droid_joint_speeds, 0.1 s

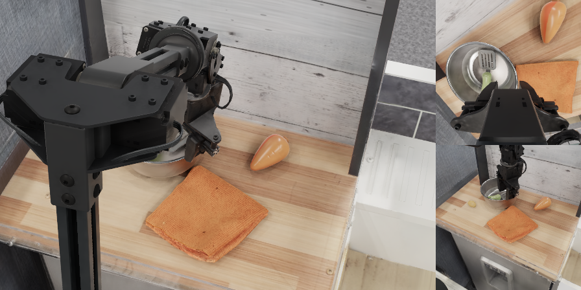R joints 5 15 19 9 52 27, 330 50 67, 6 14 -99, -46 -87 -15, 31. Camera -170 -163 684, 62 21 -76, 32 -95 0

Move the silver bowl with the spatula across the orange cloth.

[-0.12, -0.03, 0.09, 0.16, -0.07, -0.29, 0.39]
